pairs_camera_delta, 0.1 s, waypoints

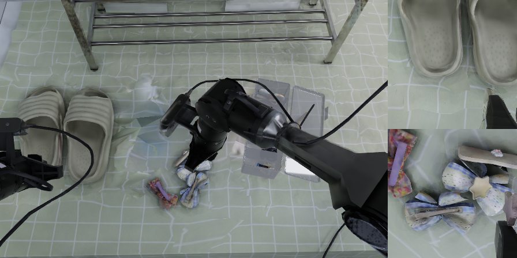R 24 47 724, -6 39 92, 54 -76 36, 10. L -288 66 632, -1 -6 100, 100 -2 0, 20. Camera 761, 0 -45 -89

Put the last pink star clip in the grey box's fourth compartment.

R: position x=+57 y=-38 z=+13 rotation rx=+1.1 ry=-1.4 rz=-4.9 grip=-4 | L: position x=+0 y=+0 z=+0 rotation rx=-0.1 ry=-0.3 rz=-0.3 grip=-1
